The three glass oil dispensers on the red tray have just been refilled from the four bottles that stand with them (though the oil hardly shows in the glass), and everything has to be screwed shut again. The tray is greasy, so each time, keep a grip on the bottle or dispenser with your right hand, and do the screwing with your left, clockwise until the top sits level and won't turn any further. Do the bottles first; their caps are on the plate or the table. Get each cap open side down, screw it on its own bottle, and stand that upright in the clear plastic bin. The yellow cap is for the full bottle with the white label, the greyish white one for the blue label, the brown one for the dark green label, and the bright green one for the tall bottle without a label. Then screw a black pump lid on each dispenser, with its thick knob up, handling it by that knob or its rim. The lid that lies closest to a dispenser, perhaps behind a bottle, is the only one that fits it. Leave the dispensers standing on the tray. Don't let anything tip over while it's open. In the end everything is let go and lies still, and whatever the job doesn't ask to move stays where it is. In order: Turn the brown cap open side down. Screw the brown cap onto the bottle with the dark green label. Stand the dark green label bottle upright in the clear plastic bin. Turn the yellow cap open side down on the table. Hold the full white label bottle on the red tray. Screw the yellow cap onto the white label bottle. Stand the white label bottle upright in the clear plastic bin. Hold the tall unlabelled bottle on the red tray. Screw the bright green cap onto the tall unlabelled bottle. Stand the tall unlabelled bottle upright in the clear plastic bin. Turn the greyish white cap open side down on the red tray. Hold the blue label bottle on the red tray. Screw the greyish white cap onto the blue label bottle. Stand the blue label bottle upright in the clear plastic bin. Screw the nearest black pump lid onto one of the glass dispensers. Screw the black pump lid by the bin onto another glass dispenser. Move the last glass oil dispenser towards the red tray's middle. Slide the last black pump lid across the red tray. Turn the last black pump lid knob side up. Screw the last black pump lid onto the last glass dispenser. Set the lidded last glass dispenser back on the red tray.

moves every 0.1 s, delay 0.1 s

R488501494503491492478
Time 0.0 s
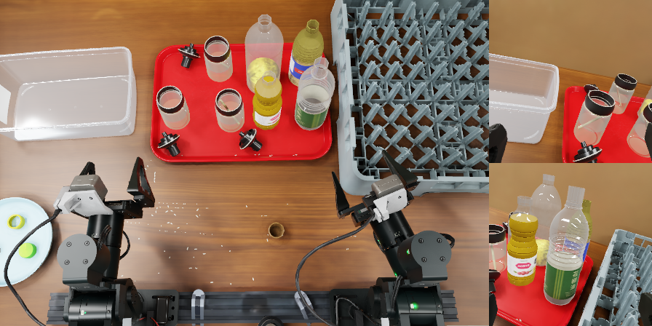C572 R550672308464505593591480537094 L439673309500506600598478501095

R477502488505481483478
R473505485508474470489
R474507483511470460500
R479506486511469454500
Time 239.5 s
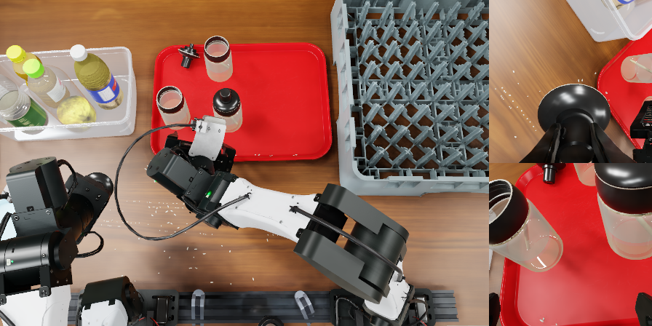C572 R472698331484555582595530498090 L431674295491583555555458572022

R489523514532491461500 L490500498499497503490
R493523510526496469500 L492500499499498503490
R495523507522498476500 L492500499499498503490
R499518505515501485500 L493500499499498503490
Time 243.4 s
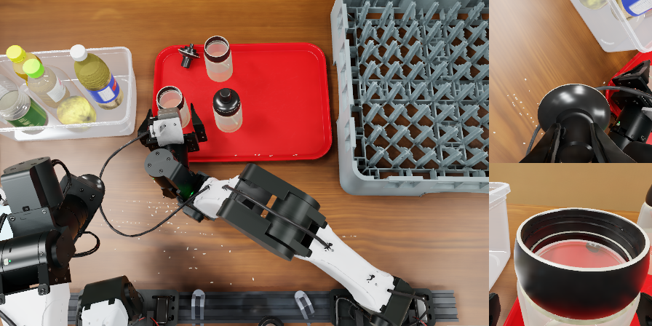C572 R457704351485514598599497516090 L428674294486584553554461575022

hold
hold
hold
R500500500500501500460 L499495505500498497490
R500499500500501500460 L499490510500495495490
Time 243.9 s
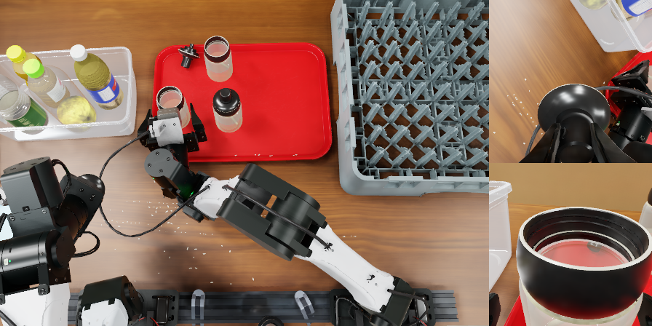C572 R457704351485514598599497516080 L428673294486584553554461575022

R499499500500500501460 L500480523499491491490
R499499499500500501460 L500472533498487488490
R499499499500500501460 L504467548497483485490
R499499499500500501460 L509467557495481483490
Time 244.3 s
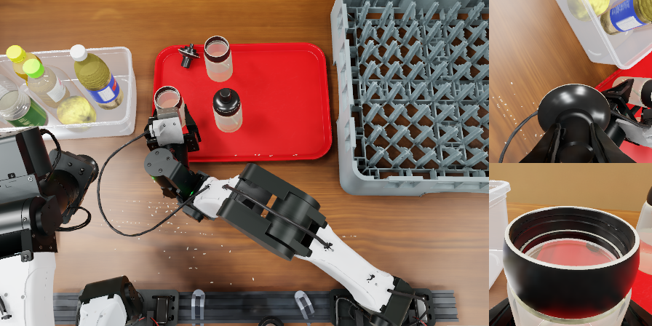C572 R457704351485515598599497516062 L427665303488586550544459580022

L518474563494479482490
L524481565493478483490
L533493563491475483490
L538503561489473484490
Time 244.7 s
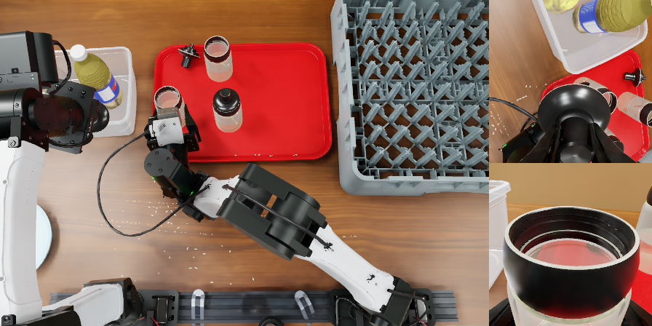C572 R457704351485515598599497516062 L434657326496592540523462590022

L544518553486469485490
L547528548485467486490
L544535535483470490490
L540538525483473493490
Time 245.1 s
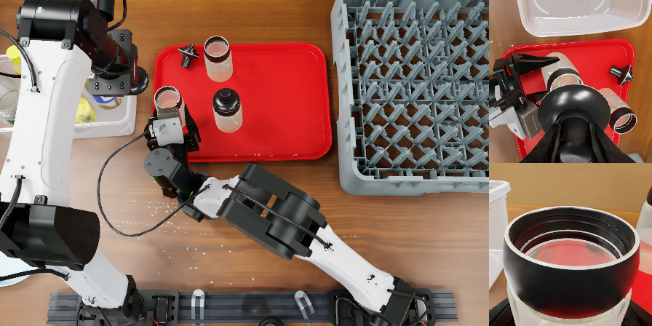C572 R457704351485515598599497516062 L449662345501597524495476597022

L530531511486481496490
L523522504490488498490
L513511499494493499490
L507505498496496499490
